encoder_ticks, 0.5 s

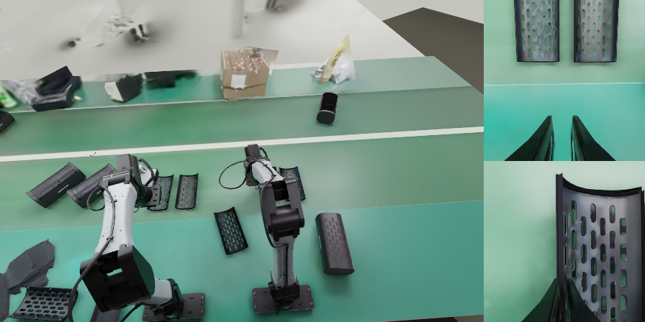R joints 8 114 81 -35 9 4, 454 -148 63, 39 -11 -91, 0 -99 12, 7. L joints 15 84 77 -65 5 15, 308 250 190, 32 0 -95, -1 -100 0, 17. Camera -119 -62 896, 64 -2 -77, -6 -100 -3
2136,3342,2964,1653,2149,2096,7,2223,3001,2924,1304,2102,2216,17

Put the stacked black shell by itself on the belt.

2143,3322,2987,1626,2175,2097,0,2223,3001,2924,1304,2102,2216,18
